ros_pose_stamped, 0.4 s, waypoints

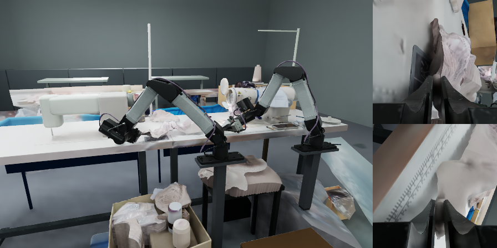R 327 107 32, 18 85 -49, 19 46 87, 9. L 331 576 48, 94 -32 -14, 3 -34 94, 9. Camera -827 626 438, 92 -25 -29, -26 -97 0
right_pose: {position: {x: 0.3267, y: 0.1073, z: 0.0322}, orientation: {x: 0.127, y: 0.853, z: 0.505, w: 0.031}}
right_gripper: {position: 0.0089}
left_pose: {position: {x: 0.3306, y: 0.5762, z: 0.0480}, orientation: {x: 0.677, y: 0.337, z: 0.458, w: 0.467}}
left_gripper: {position: 0.0087}

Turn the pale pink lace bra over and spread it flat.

right_pose: {position: {x: 0.3485, y: 0.1025, z: 0.0509}, orientation: {x: 0.113, y: 0.850, z: 0.512, w: 0.046}}
right_gripper: {position: 0.0000}
left_pose: {position: {x: 0.3680, y: 0.5733, z: 0.0461}, orientation: {x: 0.691, y: 0.314, z: 0.439, w: 0.481}}
left_gripper: {position: 0.0000}
